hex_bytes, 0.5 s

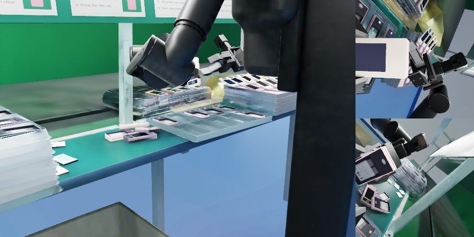R 113 163 1418, -82 12 -56, -36 67 65, 72. L 54 190 1322, 66 28 70, 75 -33 -57, 53. Camera 384, 0 26 97, 100 0 0

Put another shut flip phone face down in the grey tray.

7E379A9DAA337C48845378478288D56549D144DA54
